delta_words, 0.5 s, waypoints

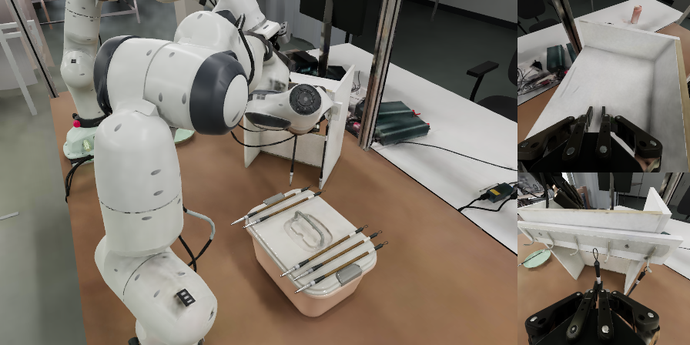R 116 598 976, 6 67 74, 99 4 -12, 6. L 98 544 1215, 51 86 -7, -12 -1 -99, 23. Camera 878, 0 62 79, 100 1 0

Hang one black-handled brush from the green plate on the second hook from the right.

R right 9 down 5 away 1 tipright 2 close 6 L left 5 down 28 away 1 tipleft 1 close 1
